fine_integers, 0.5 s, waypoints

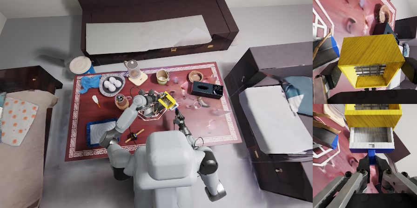R 428 -164 187, 98 15 -15, 21 -66 73, 13. L 515 -56 260, 35 -64 -68, 21 -65 73, 86. Camera 0 40 1411, 37 -2 -93, -7 -100 0
42772,-16420,18669,18526,9847,17117,1295,51477,-5584,25992,23022,4325,3130,8606

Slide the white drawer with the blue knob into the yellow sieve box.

45557,-13318,20868,18431,9855,17244,0,51402,-5672,26010,23015,4311,3132,4484
